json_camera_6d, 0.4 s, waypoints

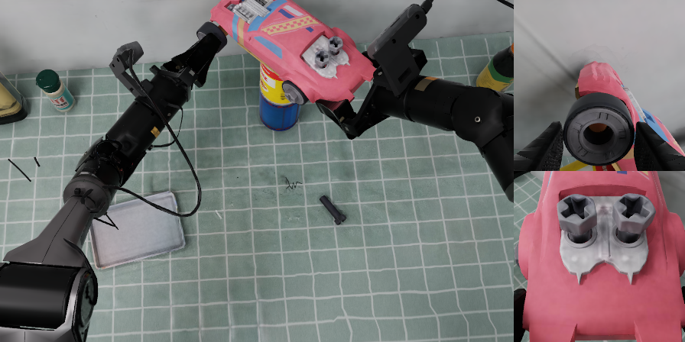R 127 -123 784, -56 -28 78, 67 -70 24, 93. L -75 -181 825, 60 -77 22, 38 3 -93, 43. Camera 953, 0 -32 -95
{"right": {"position": [0.127, -0.123, 0.784], "rotation": [-0.480, -0.655, -0.584, 0.671, -0.703, 0.236], "gripper": 0.093}, "left": {"position": [-0.075, -0.181, 0.825], "rotation": [-0.708, -0.635, -0.309, 0.375, 0.032, -0.926], "gripper": 0.043}}

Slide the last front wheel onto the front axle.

{"right": {"position": [0.125, -0.122, 0.784], "rotation": [-0.493, -0.645, -0.584, 0.653, -0.718, 0.241], "gripper": 0.082}, "left": {"position": [-0.084, -0.168, 0.823], "rotation": [-0.705, -0.640, -0.305, 0.374, 0.031, -0.927], "gripper": 0.033}}
